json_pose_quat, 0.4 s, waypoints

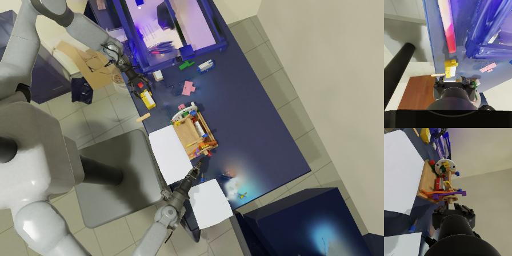R 562 -181 145, 78 60 -21, 25 1 97, 26. L 416 255 67, 22 -67 -71, 97 19 13, 65. Camera 461 -308 1344, 9 23 -97, 93 -36 0
{"right": {"position": [0.562, -0.181, 0.145], "rotation": [0.237, 0.393, 0.671, 0.582], "gripper": 0.026}, "left": {"position": [0.416, 0.255, 0.067], "rotation": [0.329, 0.607, 0.697, -0.195], "gripper": 0.065}}

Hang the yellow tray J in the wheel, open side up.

{"right": {"rotation": [0.237, 0.393, 0.672, 0.581]}, "left": {"position": [0.410, 0.269, 0.061], "rotation": [0.299, 0.594, 0.707, -0.241]}}
